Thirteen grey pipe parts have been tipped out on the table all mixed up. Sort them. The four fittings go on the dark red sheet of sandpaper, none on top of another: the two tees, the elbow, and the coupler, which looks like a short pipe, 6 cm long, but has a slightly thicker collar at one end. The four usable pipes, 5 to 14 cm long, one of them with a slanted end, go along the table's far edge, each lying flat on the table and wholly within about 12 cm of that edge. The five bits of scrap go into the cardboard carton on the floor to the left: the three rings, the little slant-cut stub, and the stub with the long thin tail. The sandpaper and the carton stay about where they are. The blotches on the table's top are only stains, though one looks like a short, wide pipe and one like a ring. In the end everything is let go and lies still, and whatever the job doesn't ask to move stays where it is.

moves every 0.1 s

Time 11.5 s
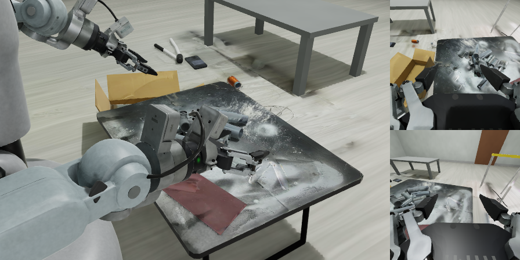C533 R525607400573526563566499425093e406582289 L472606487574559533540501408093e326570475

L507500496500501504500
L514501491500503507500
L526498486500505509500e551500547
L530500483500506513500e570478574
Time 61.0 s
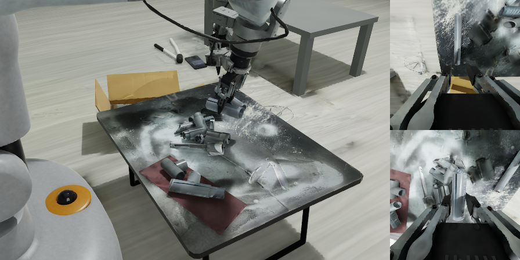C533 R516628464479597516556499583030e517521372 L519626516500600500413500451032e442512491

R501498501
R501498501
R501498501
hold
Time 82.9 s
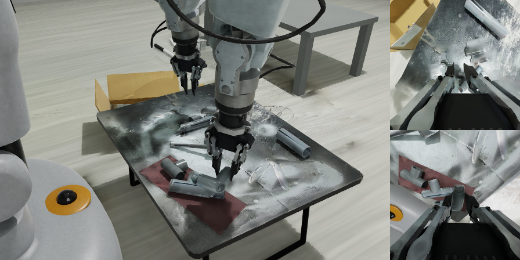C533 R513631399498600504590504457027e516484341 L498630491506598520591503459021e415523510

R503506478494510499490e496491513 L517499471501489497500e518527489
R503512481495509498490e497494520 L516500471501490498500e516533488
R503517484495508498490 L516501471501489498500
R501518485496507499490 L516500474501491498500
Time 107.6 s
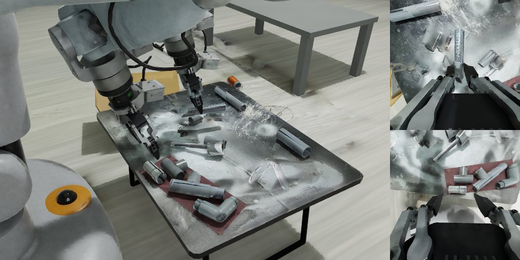C533 R473625417527595517557498418072e522516355 L505631469525597508527501404020e417518509

L525500509502517500490
L525500509502517500490
L524500509502517500490
L525500509502517500490e520483489
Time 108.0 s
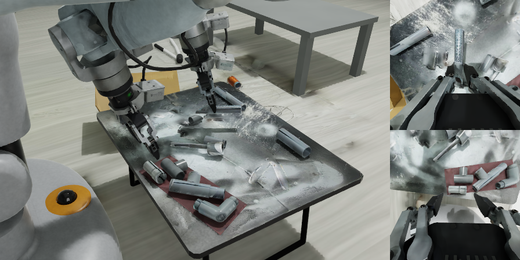C533 R473625417527595517557498418072e522516355 L515631470526596503500503400020e421517507

L525500509503517500490e522479486
L525499512504517499490
L524500511503517499490
L524500511503517499490e522482482
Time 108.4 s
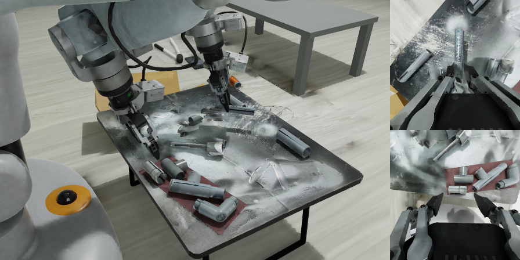C533 R473625417527595517557498418072e522516355 L524632471528596498473506404020e430510501

L526499510503517499490e524482480
L524499512503517499490
L523500512503517498490
R509501508500496500500 L522501511503517497490
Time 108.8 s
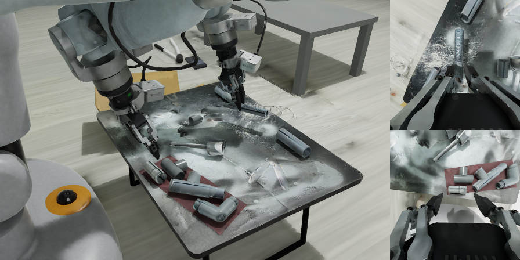C533 R473626418526595517559498419072e522515355 L532632473529596494448510415020e438506494

R519503515499492501500 L520502508503517498490e518495482
R530503520499491500500 L515503507503515498490e515497485
R534503523499491500500 L513501508503513498490
R532503521499491500500e502504487 L511502507502511498490
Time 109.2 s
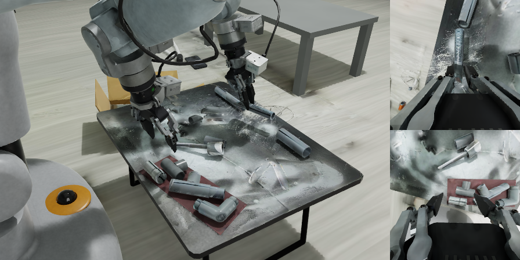C533 R482627425522596519571498429072e522512351 L538633475530595490431514429020e443506490

R533503521499491499500e502508488 L512506505502511498490
R530504523499490500500 L512509505502512498490
R530504523499491500500 L512509505502511498490e504518498
R533503522499491500500 L509510505502510498490e501519501
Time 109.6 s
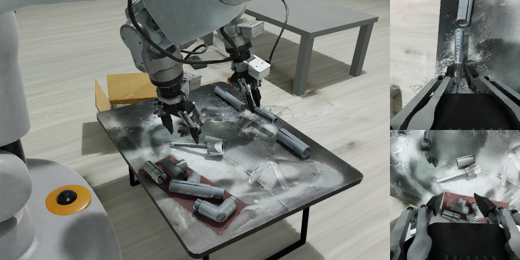C533 R492629434518596521581498442072e523513349 L541637476530595488420518443020e445511487

R531503521500490500500e500503499 L507509501501508498490
R529503518500492499500e500504500 L504508502501507498490
R520502513500496500500 L503506500501506499490
R516502511500496500500 L501506502
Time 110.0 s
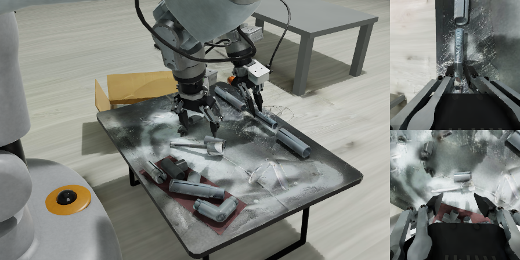C533 R501630440515596522587497451072e523513350 L542640476531594486416520450020e446515487

R513501510500496500500 L502505501e496511504
R513501509500497500500 L500504501e494512507
R511501507500497500500e498489509 L500503500
R509501506500497499500e498486511 L501502500
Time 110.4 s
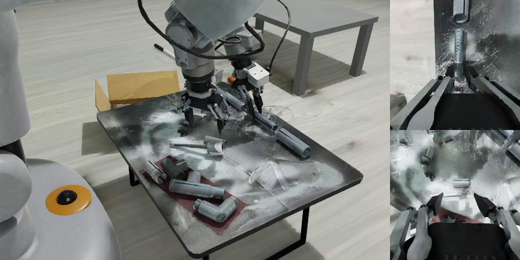C533 R505630444513596523590498456072e522511352 L542642477531594487416520450020e445519488

R510500504 L501502500
R509501504499498500500 L501502499500501499490
R509501504 L501502499
R509500504500499499500e497487510 L500502499e497508503
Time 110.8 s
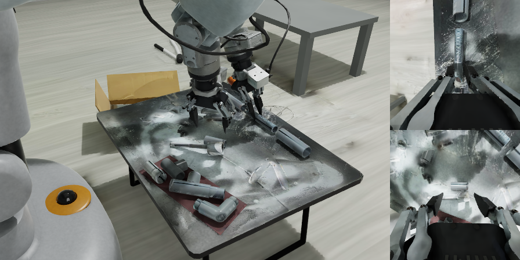C533 R507630445513596523591498459072e522509354 L542643477531594487415521451020e445520488

R505500502e497487508 Le497508503
R505500500
R503501500
hold
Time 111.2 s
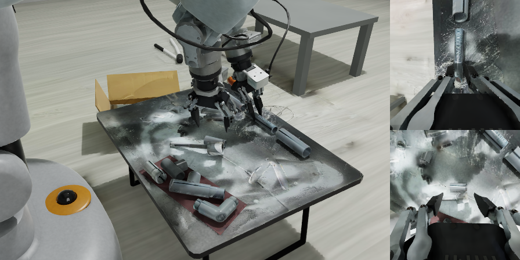C533 R508630446513596523591497459072e521506356 L542643476531594486415521451020e444521489

hold
hold
hold
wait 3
R502511502 L501500500500500500514
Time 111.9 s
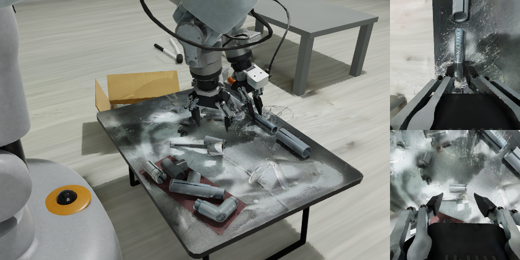C533 R509631446514596523591497459072e521507356 L542643477531594486415521451021e444521489

R504523505500499500500 L501500500500500500512
R503528504 L500500499500500500509
R503526504e497511516 L500500499
R502520504e497507515 L498492499
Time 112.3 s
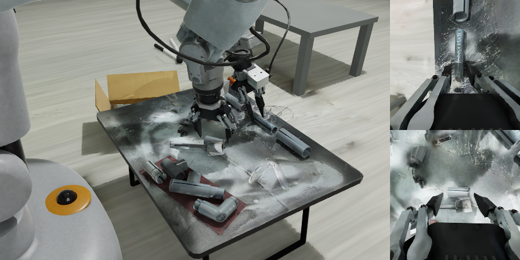C533 R510641448513596523592497460072e521512361 L542642476531594486415521451030e443520490

R503515503 L497485500e492495509
R502508502499500499463 L497474502e488489512
R501503501499500500463 L496468501
R500500500500500500473 L496465501
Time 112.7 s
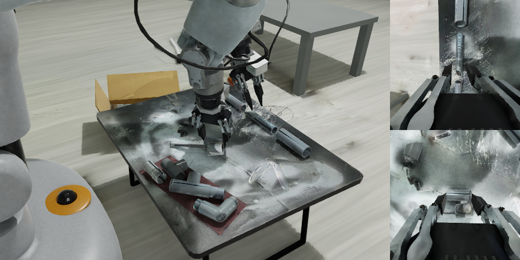C533 R510644449514596523592496460053e520513364 L541632477531594487415521451030e440516494

R501499499500500500483 L496468501
R500500499500500500483 L497480500
R500500499500500500483 L499492499e495500504
L498500499e497505503
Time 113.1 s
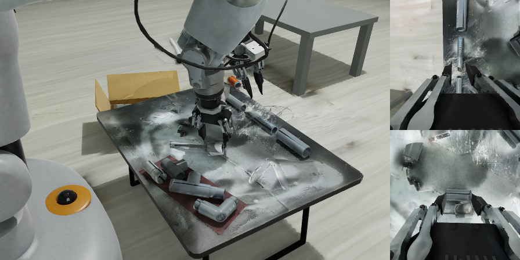C533 R510644449514596523592496460053e520513363 L540625478531594487415521451030e437511496

R500492499e499490501
R500485500e499485499
R500482502
R499485501
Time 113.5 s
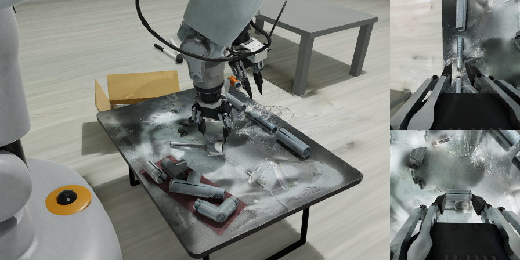C533 R510639448513596523592497460053e520509363 L540625478531594486415521451030e437512496

R500487501
R500489501
R500490501
R500491501
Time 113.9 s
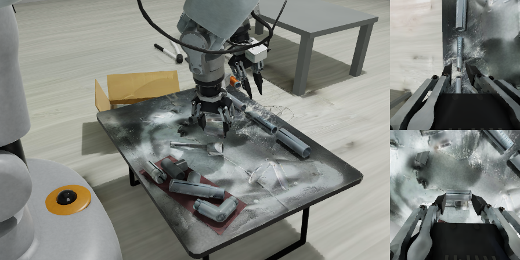C533 R510635448513596523592497460053e520506362 L540625478531594486415521451030e437512496

R501491501e498488503
R500491501e497487503
R500494501
R499498501 Le498505502
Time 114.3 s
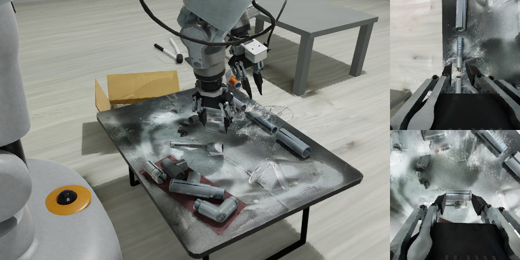C533 R511632448514596523592496460053e519503362 L540625478531594487415521451030e437512496

Le498505502
hold
hold
hold
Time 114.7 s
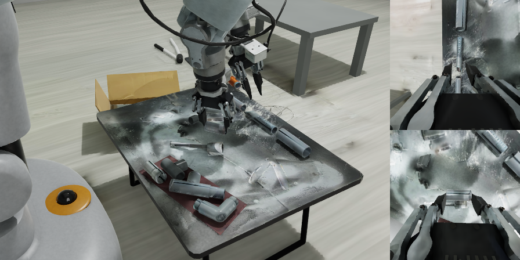C533 R510632448514596523592496460053e519503362 L540625478531594486415521451030e436513497

hold
hold
hold
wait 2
R513500496501503499490
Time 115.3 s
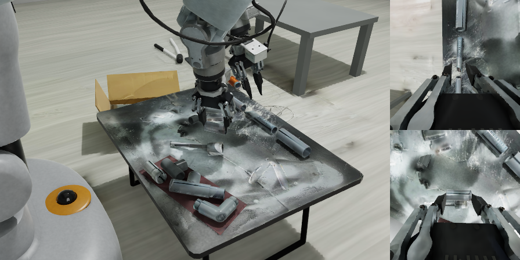C533 R511632449514596523591496460053e519503362 L540625478531594486415521451030e436513497

R525500491501507499490
R535500486501509498490
R538499487501509498490
R538499486501509498490
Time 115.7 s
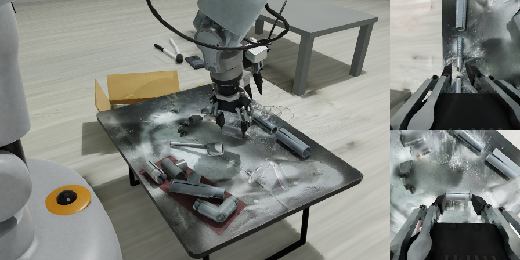C533 R523632444518596523586496450053e520503356 L540625478531594486415521451030e436513497

R538499486502510497490 L495500494499497501521
R537500486502510498490 L490501488499494502521
R536501486501509498490 L488501484498494502515
R537501486502509498490 L485500479497492501505
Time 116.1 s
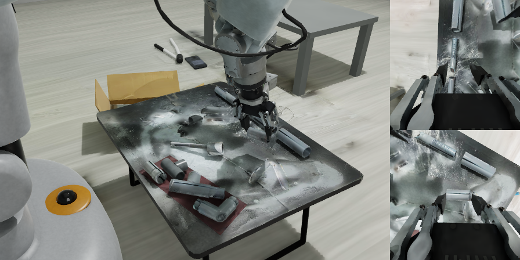C533 R538632440524594523579495439053e521503351 L536626474530595487420518443050e434513498

R536501485502510498490 L481501477497489502500
R536502484502510498490 L478502472497489503500
R536501485502509498490 L479503470497490502500
R536502484502509498490 L478503471496489502500e496495503
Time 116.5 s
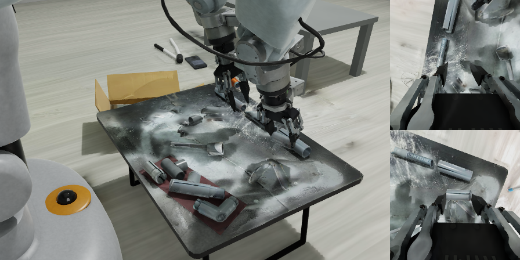C533 R552632434530593522570495429053e522505346 L528627464529595489431513429050e430514502

R536501486502509498490 L478503472496489503500e501485498
R535504485503510498490 L478503476499490503500
R536506485504512498490 L477503475498489503500
R533507485503512498490 L477504475498490503500e504487496
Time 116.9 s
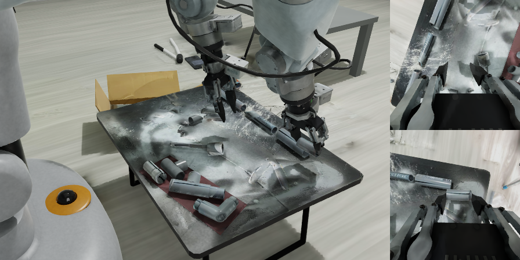C533 R566633429536591522559496419053e523508343 L520628454528596489445507417050e430509501

R527513489503510498490 L478503476498489502500e503491497
R520517492503507498490e502521495 L479503476498489502500
R514519492502506499490e501521495 L481503479498492502500
R510513495502505500490 L488501484499494501500
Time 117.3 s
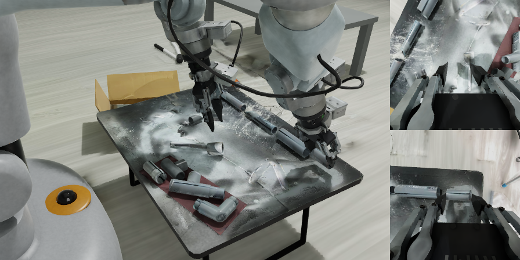C533 R573639427540589522551498414053e523514342 L513629446526596491458503409050e431508500

R506508497 L490501487499495501500e509484491
R502506499 L491501488499495501500e511478488
R501506499 L492500493500496501500
R501505500 L493501495500497501500
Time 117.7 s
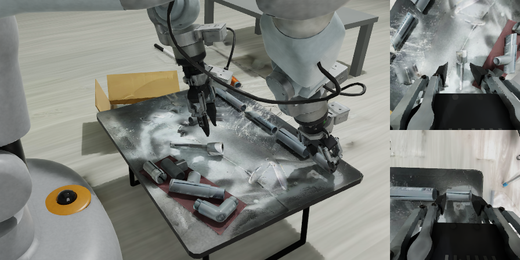C533 R574642426540589522550499413053e523516342 L510629442525596491464501407050e433503497

R500504500 L495501495500497500500e508485490
R500504500 L496501494e510482488
R500504500 L495500496500498500500
R500504500500501500490 L494501497500497501500
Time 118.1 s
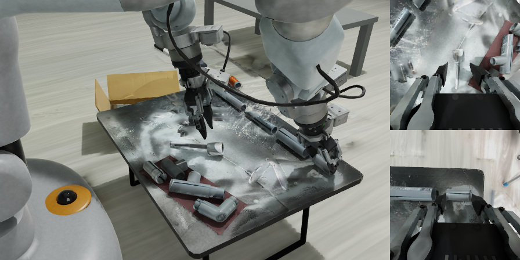C533 R574643426540589522549499413053e523517342 L508630439525596492468500405050e435499495

R500503500 L496501498e505492494
R500502499 Le504492494
hold
hold
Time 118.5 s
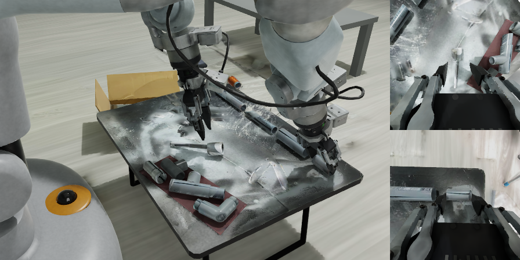C533 R574643427540589522549499413053e523517342 L507630439525596492469500405050e437498493

hold
hold
R501501499500500500514 L504507500500495500500
R500500499500500500512 L506514499500490500500
R500500499500500500509 L507523498500493500500
